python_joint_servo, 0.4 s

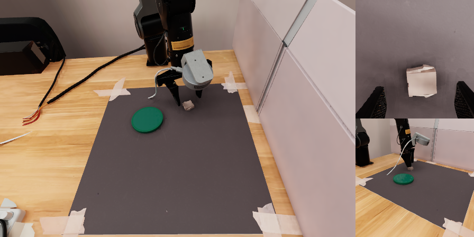R joints 26 86 -36 -1 33 2, 237 110 37, 20 9 -97, 43 -90 0, 55. Camera 580 120 370, -62 -8 -78, -3 100 -8
arm.servo_j([0.448, 1.499, -0.635, -0.016, 0.573, 0.031])
arm.gripper.move(0.055)

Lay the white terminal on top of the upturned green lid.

arm.servo_j([0.435, 1.571, -0.592, 0.000, 0.457, -0.022])
arm.gripper.move(0.054)
